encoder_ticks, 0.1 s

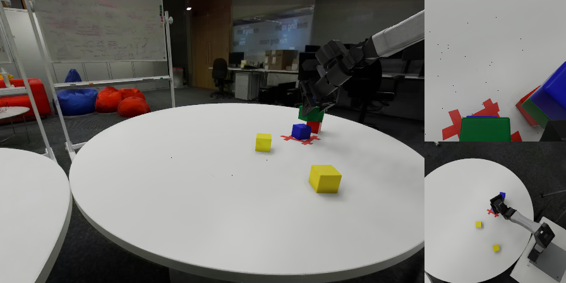R joints -9 105 76 -15 11 10, 467 -98 102, 66 -30 -69, -41 -91 1, 47. Camera 151 660 303, 69 -61 -39, -66 -75 -1
1949,3248,2910,1882,2179,2163,47

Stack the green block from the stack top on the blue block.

1952,3256,2906,1906,2198,2181,35
